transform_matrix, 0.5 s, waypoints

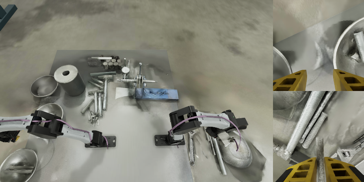R 25 -470 116, 9 -14 -99, -54 82 -17, 10. L 28 662 159, 18 13 -98, 93 -34 13, 34. Camera -193 20 969, 52 -3 -85, -3 -100 2
right matrix: -0.834 -0.544 0.091 0.025 -0.551 0.822 -0.143 -0.470 0.003 -0.169 -0.986 0.116; gripper: 0.010
left matrix: 0.318 0.931 0.180 0.028 0.931 -0.343 0.127 0.662 0.180 0.127 -0.975 0.159; gripper: 0.034

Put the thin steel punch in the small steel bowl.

right matrix: -0.143 -0.838 0.526 0.180 -0.983 0.060 -0.172 -0.391 0.113 -0.542 -0.833 0.165; gripper: 0.000
left matrix: 0.488 0.719 0.495 0.183 0.748 -0.637 0.187 0.592 0.450 0.279 -0.848 0.224; gripper: 0.036
